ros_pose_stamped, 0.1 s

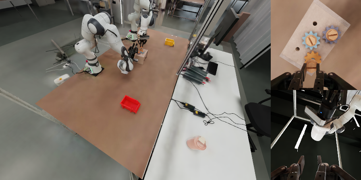R 395 -207 337, -4 77 63, -95 16 -25, 34. L 367 55 192, -2 1 -100, -75 -66 1, 26. Camera 853 -1147 882, -23 55 -80, 88 46 6
right_pose: {position: {x: 0.3948, y: -0.2070, z: 0.3370}, orientation: {x: -0.354, y: 0.240, z: 0.542, w: 0.724}}
right_gripper: {position: 0.0341}
left_pose: {position: {x: 0.3670, y: 0.0545, z: 0.1917}, orientation: {x: -0.912, y: 0.411, z: 0.009, w: 0.001}}
left_gripper: {position: 0.0255}

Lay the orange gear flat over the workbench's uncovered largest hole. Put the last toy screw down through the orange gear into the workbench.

right_pose: {position: {x: 0.3950, y: -0.2070, z: 0.3372}, orientation: {x: -0.354, y: 0.241, z: 0.542, w: 0.723}}
right_gripper: {position: 0.0346}
left_pose: {position: {x: 0.3662, y: 0.0557, z: 0.1827}, orientation: {x: -0.912, y: 0.410, z: 0.011, w: 0.003}}
left_gripper: {position: 0.0003}
